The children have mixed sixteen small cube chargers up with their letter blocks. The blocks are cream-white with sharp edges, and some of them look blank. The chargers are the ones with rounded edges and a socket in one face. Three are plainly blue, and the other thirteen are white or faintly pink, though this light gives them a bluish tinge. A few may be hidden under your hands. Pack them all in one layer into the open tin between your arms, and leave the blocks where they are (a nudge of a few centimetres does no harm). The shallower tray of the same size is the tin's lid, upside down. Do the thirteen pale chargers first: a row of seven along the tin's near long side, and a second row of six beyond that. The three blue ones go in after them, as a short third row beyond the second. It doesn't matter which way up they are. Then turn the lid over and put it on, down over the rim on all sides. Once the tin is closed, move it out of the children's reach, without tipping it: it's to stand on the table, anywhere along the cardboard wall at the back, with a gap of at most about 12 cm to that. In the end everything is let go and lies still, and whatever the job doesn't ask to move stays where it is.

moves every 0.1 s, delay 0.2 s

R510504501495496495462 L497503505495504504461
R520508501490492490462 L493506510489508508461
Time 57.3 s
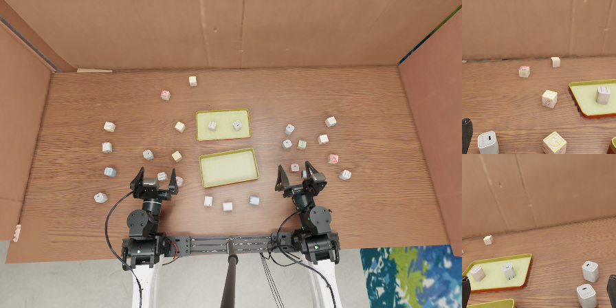C573 R552686299478504598594526520097 L442691296505512599600502495098

R522508500486486487483 L494507513485513511483
R509495497489476485500 L501495513488519513500
R503489497491472484500 L504488515491522514500
R504488498494471482500 L503488516492522515500
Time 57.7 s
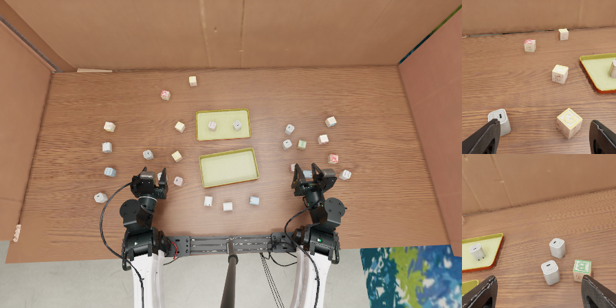C573 R565695300484524596597524510060 L437699298505531595600505493060

R510486500497472480500 L501491516491522515500
R517486503499473477500 L498493516490521516500
R523486506500475475500 L495491517491520516500
R528488508501476473500 L493491518492520517500
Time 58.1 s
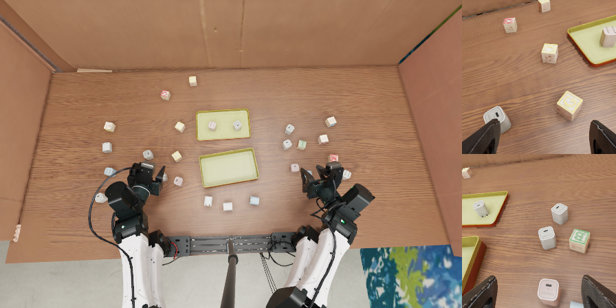C573 R570699298467547582594523525060 L436701302518550585596511473060

R533492508499478473500 L491492519493519517500
R536496507497480473500 L489492521493519517500
R539501506495481473500 L487494521492518517500
R540504505492482474500 L486496521491517517500
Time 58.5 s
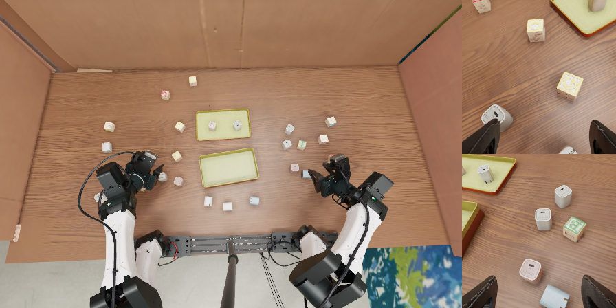C573 R577699298458561568589514543060 L434704305526567569587515453060

R541506504490483475500 L486498521491517517500
R542507503489484476500 L486499521490517517500
R541508502488485477500 L486500521490517517500
R540508501487485478500 L486500520490516517500
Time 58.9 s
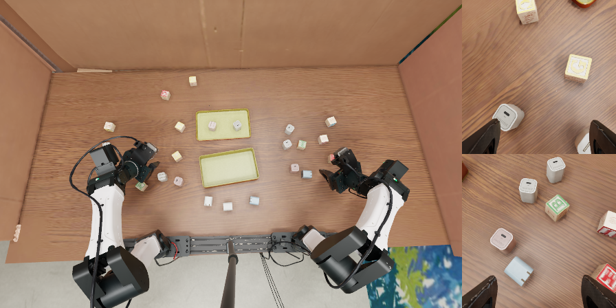C573 R587701300461576552582502557060 L430705309527581552577515437060

R540508501486485479500 L486502519489516517500
R540508501485485480500 L486503517488516516500
R537509501485484480500 L485505516488516516500
R536510501484484480500 L485506515488516516500
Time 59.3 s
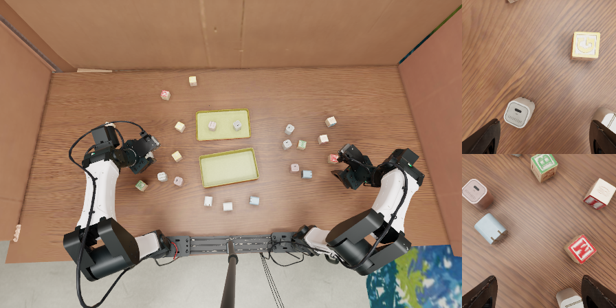C573 R599705300470589535573498568060 L427708313522592533563512424060

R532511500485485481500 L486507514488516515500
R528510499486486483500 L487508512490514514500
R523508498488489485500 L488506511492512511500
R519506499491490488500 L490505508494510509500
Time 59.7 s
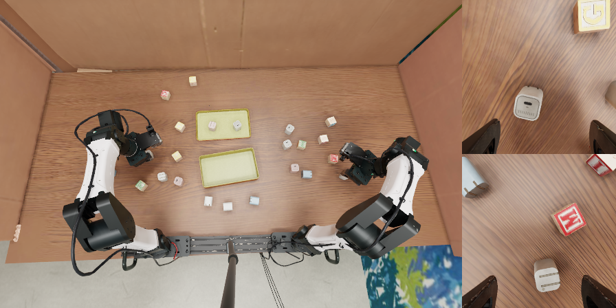C573 R608709300481596519564498577060 L424710315514598516551506414060

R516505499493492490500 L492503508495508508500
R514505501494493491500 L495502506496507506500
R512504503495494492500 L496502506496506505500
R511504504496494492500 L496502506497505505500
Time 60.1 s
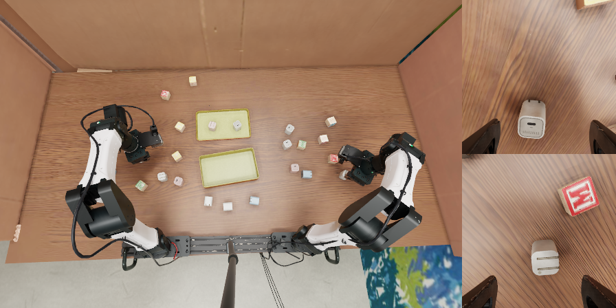C573 R612713298491599505556501583060 L420714316505600504541502409060

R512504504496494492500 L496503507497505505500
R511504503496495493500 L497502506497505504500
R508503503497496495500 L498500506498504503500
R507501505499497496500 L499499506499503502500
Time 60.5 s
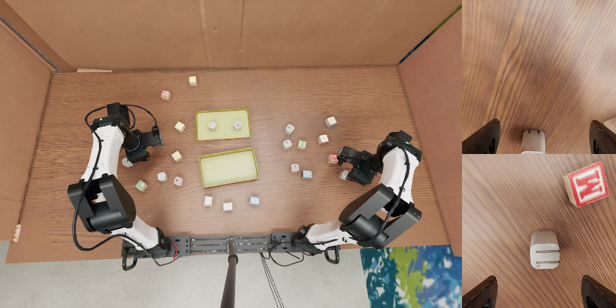C573 R614714298496600500553502585060 L419715316502600500538499407060

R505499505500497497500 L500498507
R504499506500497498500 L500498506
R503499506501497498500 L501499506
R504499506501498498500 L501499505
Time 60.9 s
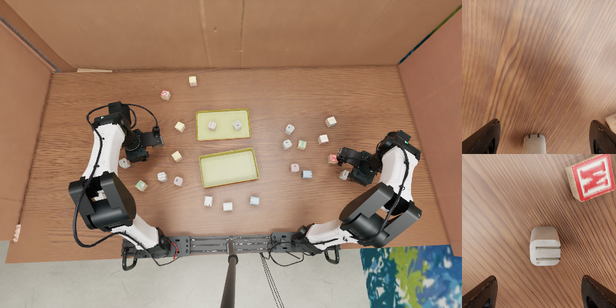C573 R615715297498600497551503586060 L419715316499600497536498407060

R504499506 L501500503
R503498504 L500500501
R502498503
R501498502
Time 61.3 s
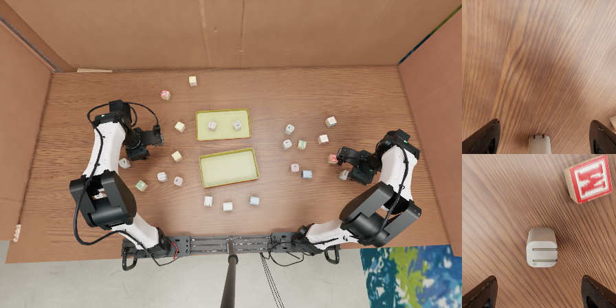C573 R615716298499600497550503587060 L419715317499600498534498406060

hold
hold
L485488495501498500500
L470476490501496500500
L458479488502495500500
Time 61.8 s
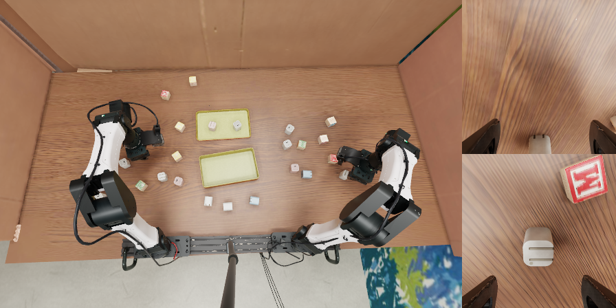C573 R616715299499600498550502587060 L419715317499600497534498406060

L456487489503495501500
L464493489503497500500
L472494490
L480495494
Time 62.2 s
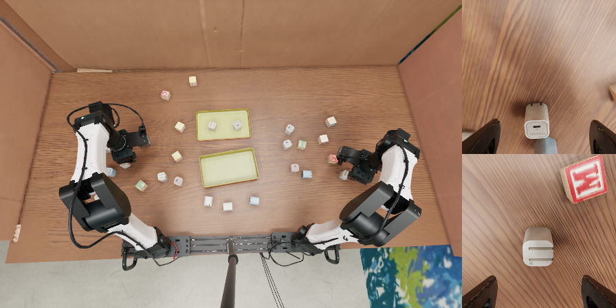C573 R616715299499600498550502587060 L407711313500600496539496408060

L485499496502499500500
L488502497
L488504496
L489506495
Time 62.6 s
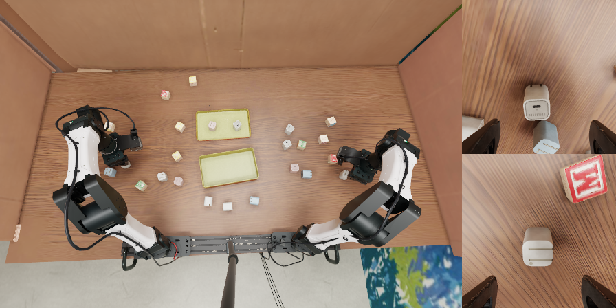C573 R616715299499600498550502587060 L401711311500600496540496408060

L491508495
L492510494501498500500
L493512492
L493513490499497499500
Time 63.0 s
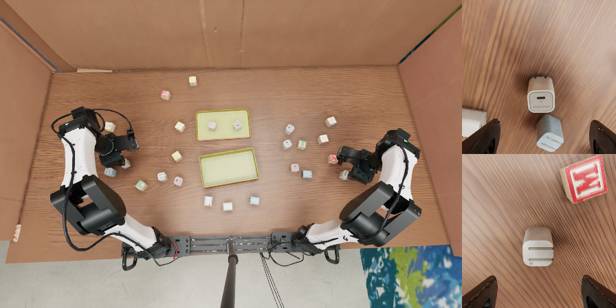C573 R616715299499600498550502587060 L399711311499600498540498408060

L495510492
L497508493
L498508493
L498508493
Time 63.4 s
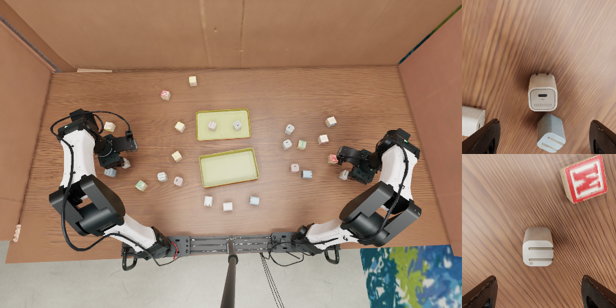C573 R616715299499600498550502587060 L397713310499600499541499409060

L498508493
L498507493
L499505495
L500503498
hold
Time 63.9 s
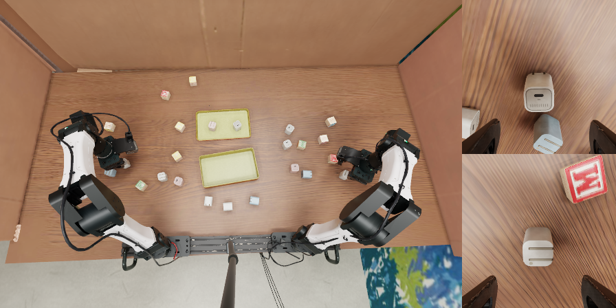C573 R616715299499600498550502587060 L397714309499600498542498409060

hold
hold
hold
L491503499500498499500
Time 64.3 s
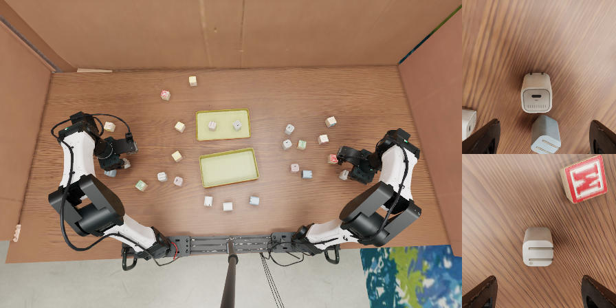C573 R616715299499600498550502587060 L397715309499600497542498409060

L481508498500496499500
L483522499500496500500
L491532502
L501530500
L504532497
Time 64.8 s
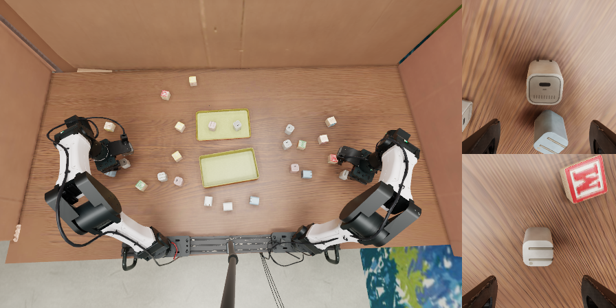C573 R616715299499600498550502587060 L391720308499600498546499411060

L503532499
L502525500
L503517499
L501507501
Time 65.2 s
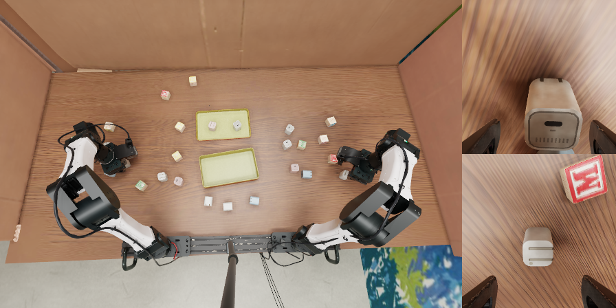C573 R616715299499600498550502587060 L391731308499600498547499412060

L501503502
L501502501
L501502501
L501502501
L501502501
L501502501500501500466
L501502501500501500466
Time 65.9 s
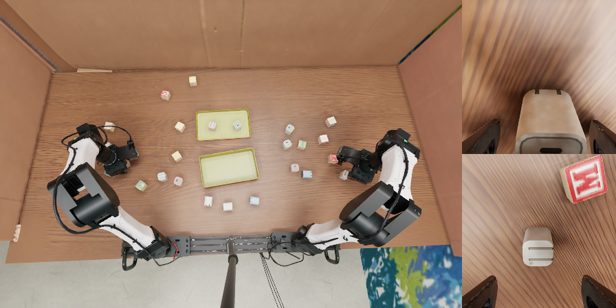C573 R616715299499600498550502587060 L392733308500600497547498412060

L502502500499501499484
L502502500
L502502500
L501502501
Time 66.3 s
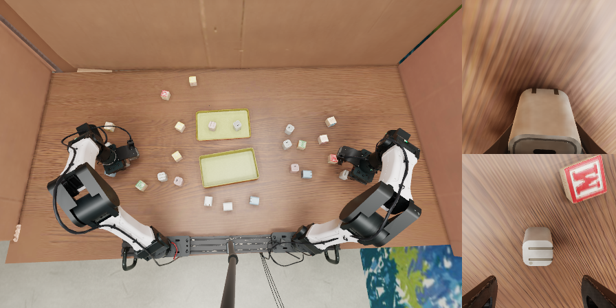C573 R616715299500600498550502587060 L391733308499600498546499411030

L501501501500501500507
L501501501
L500490502502501501500
L500478502504500502500
L499464504507500504500
L499450505510500506500
L513441504510502506500
L528442500508504504500
L540458496505505503500
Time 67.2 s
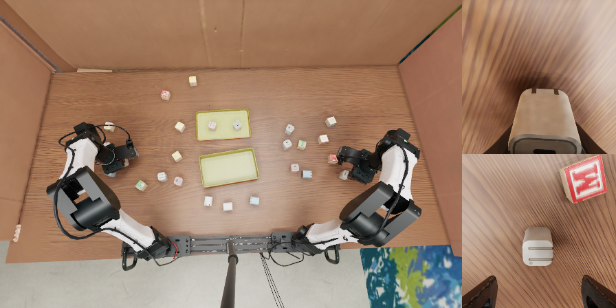C573 R616715299500600498550502587060 L392728308498600500546501411030

L544474494503504502500
L544484491502502501500
L529486493
L528485493503498502500
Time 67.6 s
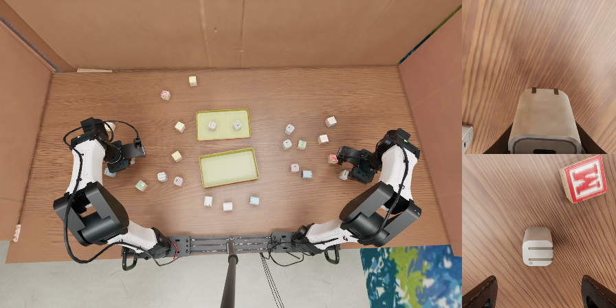C573 R616715299500600498550502587060 L404718307497600503538504408030

L532485493503499502500
L540485491503500502500
L527485494503499502500
L527486492503498502500
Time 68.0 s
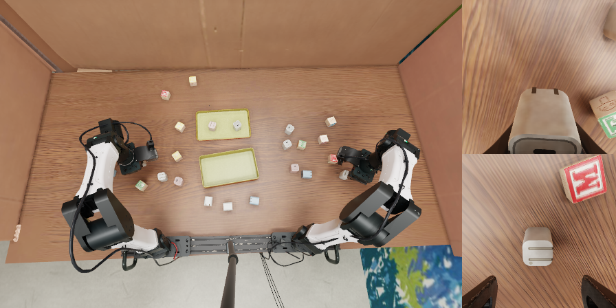C573 R616715299500600498550502587060 L415718305497600502535502406030

L531487492503498502500
L539487490502500501500
L527486493503498501500
L526487493503498501500
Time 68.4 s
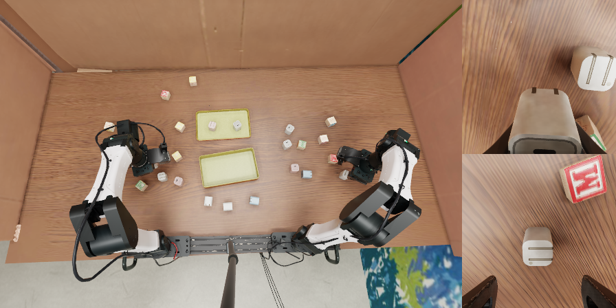C573 R616715299500600498550502587060 L425718303497600501532501405030

L532487491503498501500
L540487490503500501500
L527488493504498501500
L526488493504497501500
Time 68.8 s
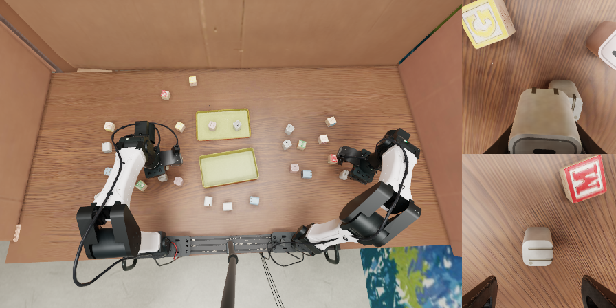C573 R616715299500600498550502587060 L437717301497600499528500404029

L531489491503498500500
L539488489503499500500
L526488492503498500500
L527488492503497500500
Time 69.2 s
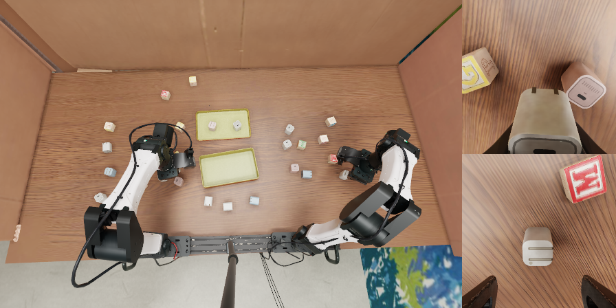C573 R616715299500600498550502587060 L448716298497600499525499403029

L532488492503498499500
L540487492503499499500
L528487496504497499500
L529488499504497498500
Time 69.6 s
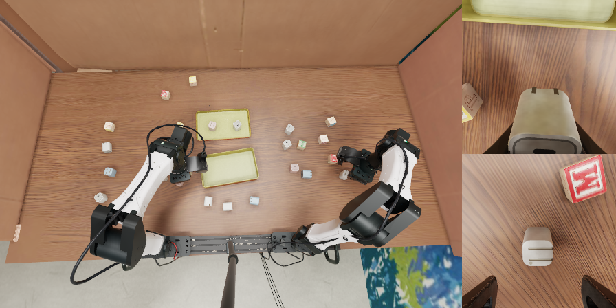C573 R616715299500600498550502587060 L459716295496600497522498402029

L531488501504498498500
L534489500503499498500
L530489500503498498500
L522489501503497498500
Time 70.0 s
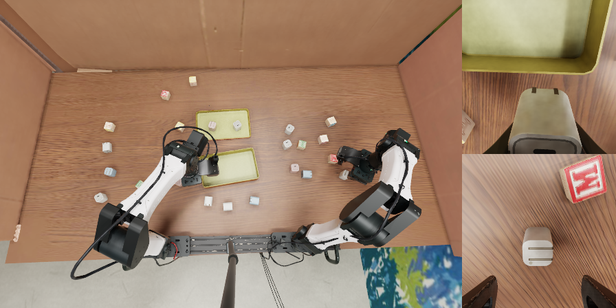C573 R616715299500600498550502587060 L468716293496600497519498402029

L516494503503498497500
L511498505502498497500
L510500505502499497500
L510500506503500497500
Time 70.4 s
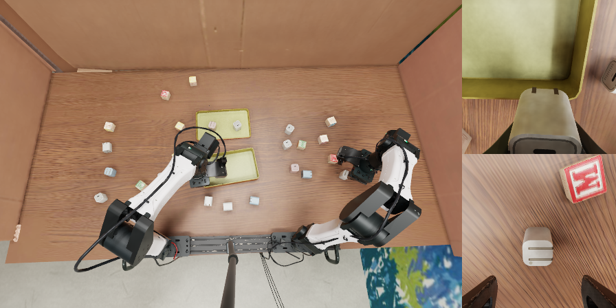C573 R616715299500600498550502587060 L474716292495600496519497402029

L510500505503500497500
L509501504502500498500
L508502503
L507501502502500498500
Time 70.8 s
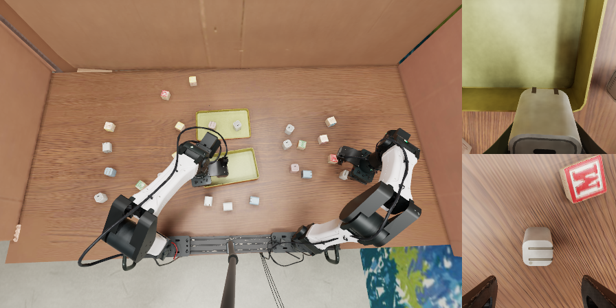C573 R616715299500600498550502587060 L475719293496600496518497402029

L506497502502500498500
L505496501
L504496500
L504495501
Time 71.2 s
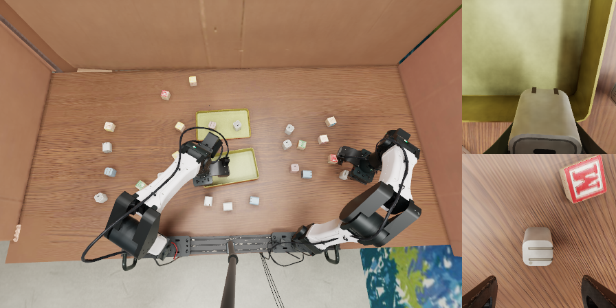C573 R616715299500600498550502587060 L476720293496600496518497402029

L504495501502500498500
L504495501502500498500
L503495501
L502495501
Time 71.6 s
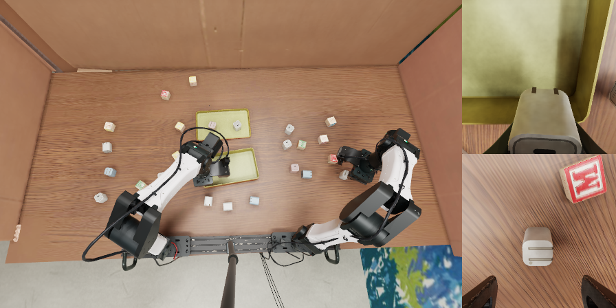C573 R616715299500600498550502587060 L476720293496600496517497402029

L501495501
L501495501
L501496501
hold
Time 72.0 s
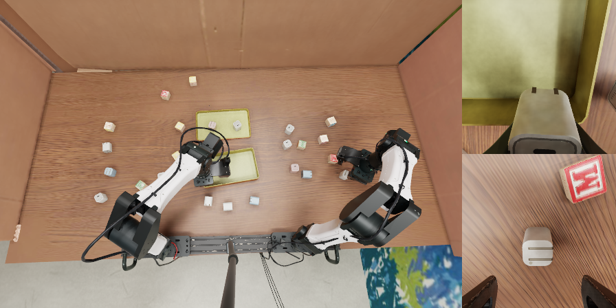C573 R616715299500600498550502587060 L477720293497600497517497402029

hold
hold
L505511504
L510522507500501500500
R498513499 L506530503
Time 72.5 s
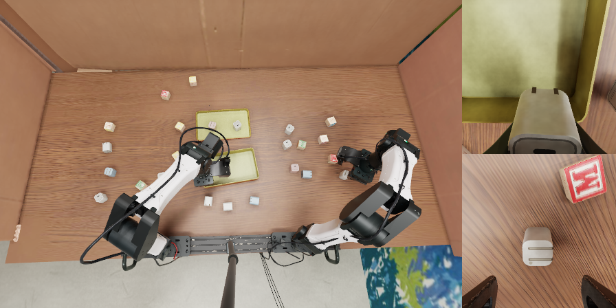C573 R616715299500600498550502587060 L478719294498600498518499402029

R496527499500502500500 L499537496495501503500
R493538495498501502500 L495533492495500503500
R491543491496502503500 L495526492495500503500
R493536493495502504500 L494521487495500503500
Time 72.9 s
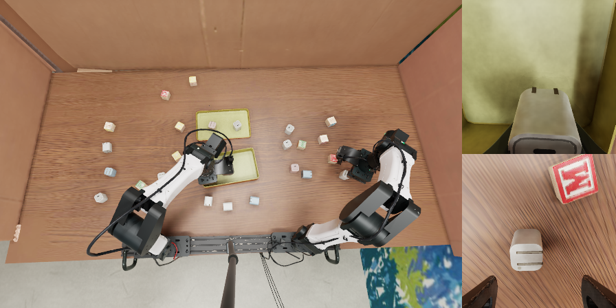C573 R617718300502600502549497587060 L481725297500600502517502401029

R493531492494502505500 L494518482495500503500
R494521493495501504500 L494515483495500503500
R494516493496501503500 L496510490497500502500
R493515492496501504500 L497506496
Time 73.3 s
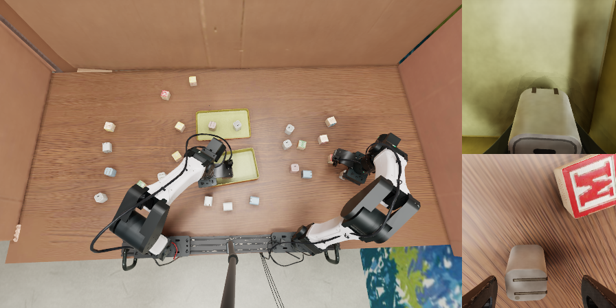C573 R617725301502600502550497587060 L480730294499600500516500401029

R493515492496501504500 L497505497
R493514493496501504500 L497505496
R494514492496501503500 L497505497
R495511494496501503462 L498504497498500501514
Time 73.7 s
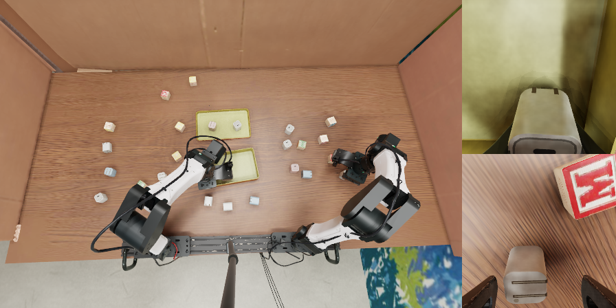C573 R617726300502600501550498587060 L480731293499600499517499401029

R497507496498501502462 L498503498499500501506
R499503499499501501483 L498503498
R500499500500501500493 L498503498
R499499499499501500493 L499502499
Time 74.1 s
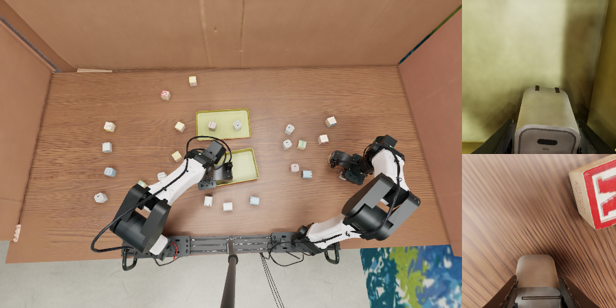C573 R616729299500600499550501587029 L479731292499600499517499401038

R499499499499501500493 L499502499
L499502499
L499502499
L499502499
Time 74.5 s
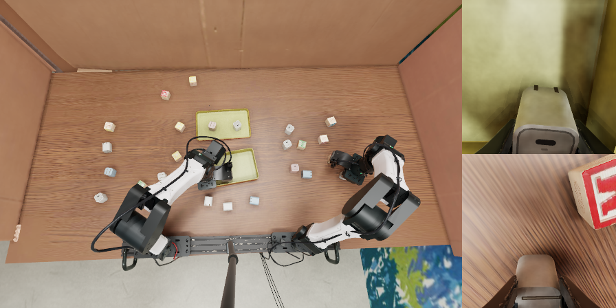C573 R615729299500600499551501586029 L479731292499600499517499401036

R500488501502500498490 L500491501502500499500
R502476502505500496490 L502479503506500497500
R502462502508500494490 L503464505510500494500
R503450503511500491490 L504451507514500491500
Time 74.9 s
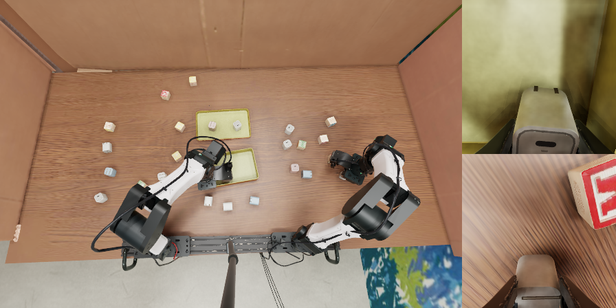C573 R615728299500600498551501586029 L479731292499600499517499401036

R488449503509495493490 L486449503510497494524
R472454503504491496490 L468454498504494497524
R462469504502489498490 L458469498501494499511
R463480506503491498490 L458478501503495498500
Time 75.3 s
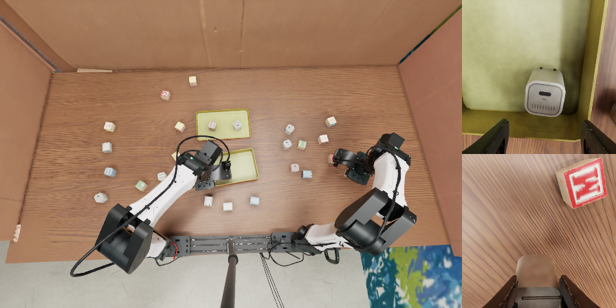C573 R615718299506600505550493586029 L479720292504600508517507402048

R463488503502493499490 L459486498502498498500
R473493498501496500490 L470491495
R473493498501497499490 L471491496501501499500
R469492499501497499490 L467491495501500499500
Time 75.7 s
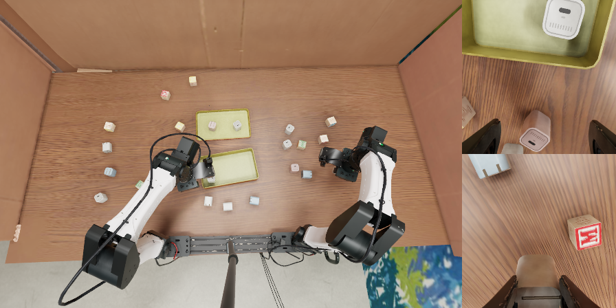C573 R600711300505600506537493593029 L464714291503600507527506404059

R462492500501495500490 L458490494501498499500
R473493499 L470491495
R473493498501498500490 L471492495501501499500
R469493498501497500490 L467492494500501499500
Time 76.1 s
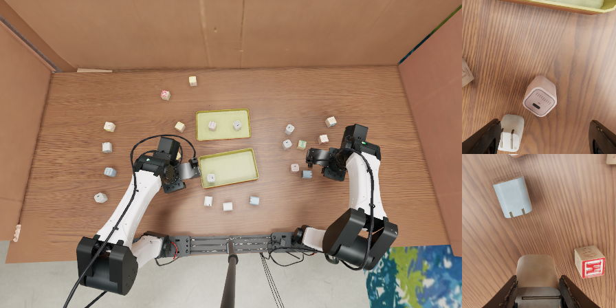C573 R589711301505600505530494595029 L452713290502600506532505405059

R461493499501495500490 L459492493500499499500
R473493499 L471492495
R473494498501498500490 L472492495502502499500
R470494498501497500490 L468492493501501499500
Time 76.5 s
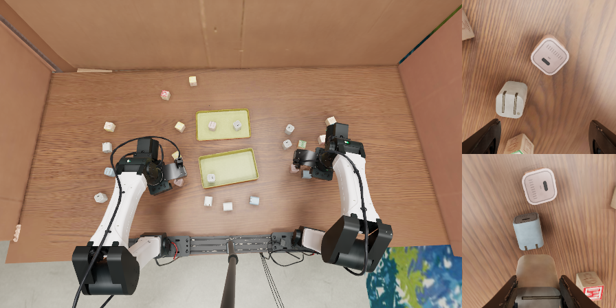C573 R578710301505600504524495597029 L441712288502600504537503407059

R462494498500495500490 L459491493501500500500
R473494498 L471491496
R474493499501499501490 L471490498503502500500
R470493500501498501490 L466489499502501500500
